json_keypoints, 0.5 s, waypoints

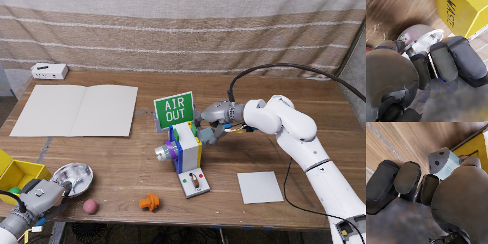R 581 -95 126, -9 24 -97, -94 -33 0, 46, tips -17 -140 238, -16 -193 238, 4 -138 136, 28 -137 128, 36 -151 114. L 406 340 47, 37 0 -93, 93 0 37, 0, tips -47 162 214, -46 169 215, -24 140 124, -1 144 121, 16 150 113. Camera 27 -1 824, 66 -2 -75, -1 -100 1
{"right": {"points": [591.8, -123.2, 242.2, 612.5, -83.7, 126.0, 550.5, -105.4, 126.2], "thumb": [-16.6, -139.6, 237.6], "index": [-15.6, -193.2, 237.9], "middle": [3.6, -138.4, 136.0], "ring": [28.4, -136.7, 127.7], "little": [36.3, -150.9, 114.0]}, "left": {"points": [361.0, 339.8, 158.0, 415.1, 339.6, 50.4, 396.4, 339.6, 42.9], "thumb": [-46.7, 162.1, 214.3], "index": [-46.2, 168.6, 214.9], "middle": [-24.2, 140.3, 124.5], "ring": [-0.6, 143.8, 121.0], "little": [16.1, 150.3, 113.2]}}

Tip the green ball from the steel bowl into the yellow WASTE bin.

{"right": {"points": [591.8, -123.4, 242.2, 590.9, -91.2, 126.2, 572.1, -97.8, 126.2], "index": [-15.5, -192.9, 237.9]}, "left": {"points": [361.5, 339.1, 146.3, 428.8, 338.7, 44.1, 384.3, 338.8, 26.1], "thumb": [-49.2, 158.5, 216.6], "index": [-47.5, 172.2, 216.9]}}
